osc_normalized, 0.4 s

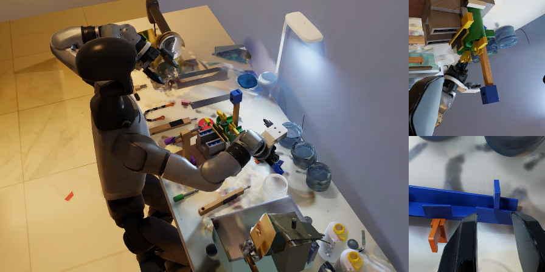R 412 -120 72, 58 15 -80, 27 -96 2, 23. L 178 192 220, 60 -49 -64, 73 65 20, 69. Camera -43 -771 1028, 22 63 -75, 94 -33 0

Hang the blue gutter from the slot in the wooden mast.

[0.001, -0.001, -0.021, -0.003, 0.003, -0.020, 0.40, 0.000, 0.000, 0.000, 0.000, 0.000, 0.000, -0.72]
